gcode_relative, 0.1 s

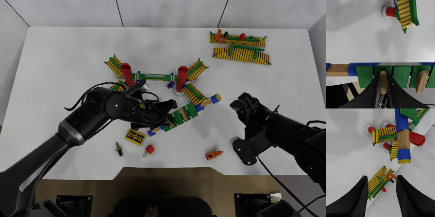R 269 -190 248, 55 25 -80, 56 60 57, 34. L 264 -14 168, 2 -60 -80, 29 -77 58, 8. Camera 121 4 750, 29 0 -96, 0 -100 0

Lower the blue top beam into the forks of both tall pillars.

T1 G91 G1 X0.0 Y0.0 Z0.0 A0.0 B0.0 C0.0 S33.8
T2 G91 G1 X-0.5 Y-5.0 Z-5.3 A0.2 B0.7 C-0.4 S0.0
